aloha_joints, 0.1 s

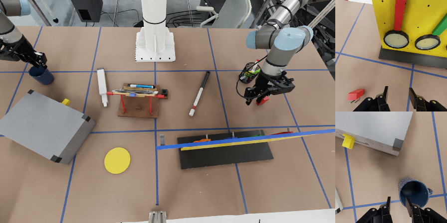R joints 42 -123 122 -52 115 66, 264 -596 131, 3 -1 -100, -14 -99 1, 40. L joints -52 -95 -110 -109 -109 296, 523 464 161, 29 3 -96, 18 -98 2, 54. Camera 849 3 804, -41 7 -91, 6 100 5
[-0.911, -1.658, -1.913, -1.895, -1.904, 5.160, 0.62, 0.740, -2.151, 2.126, -0.909, 2.014, 1.143, 0.46]

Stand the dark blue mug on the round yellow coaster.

[-1.014, -1.544, -1.841, -1.927, -2.120, 5.267, 0.61, 0.769, -2.156, 2.121, -0.922, 2.066, 1.101, 0.46]
